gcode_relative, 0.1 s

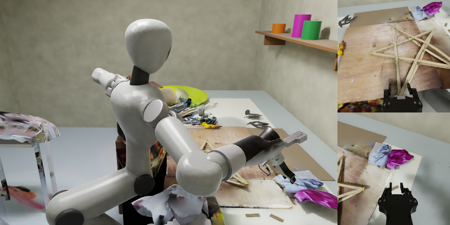R 446 -465 189, 62 -5 -78, -10 -99 -2, 30. L 320 220 110, 43 -31 -85, -57 -82 1, 59. Camera -434 -1036 818, 46 82 -35, 87 -49 0

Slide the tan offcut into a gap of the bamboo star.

T1 G91 G1 X2.0 Y0.9 Z-3.7 A0.7 B-0.3 C-1.0 S30.1
T2 G91 G1 X0.0 Y0.0 Z0.0 A0.0 B0.0 C0.0 S60.4
